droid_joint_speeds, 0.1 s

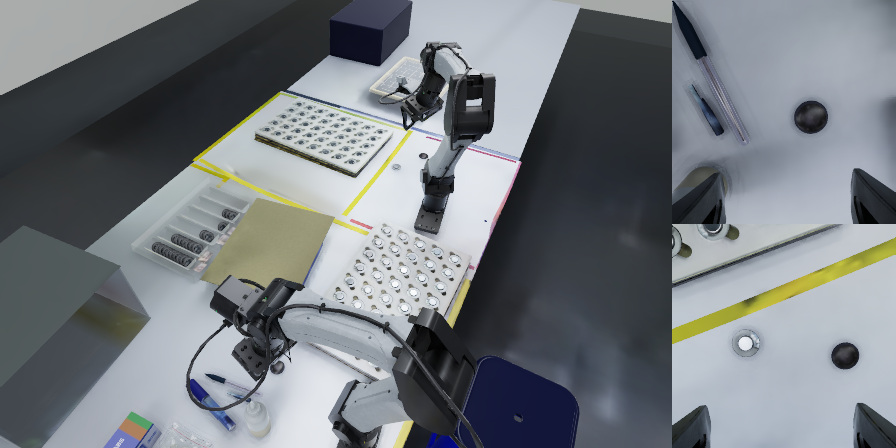R joints -65 66 60 -70 -11 -34, 121 -521 164, 26 -13 -96, -49 -87 -2, 68. L joints -8 64 47 -59 4 12, 212 293 117, 24 -10 -96, -37 -93 1, 63. Camera -51 599 888, 24 -64 -73, -93 -35 0

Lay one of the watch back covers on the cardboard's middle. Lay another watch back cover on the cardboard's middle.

[-0.37, 0.32, -0.59, 0.82, 0.13, 0.07, 0.40, -0.15, 0.23, -0.40, 0.48, 0.04, 0.13, 0.43]
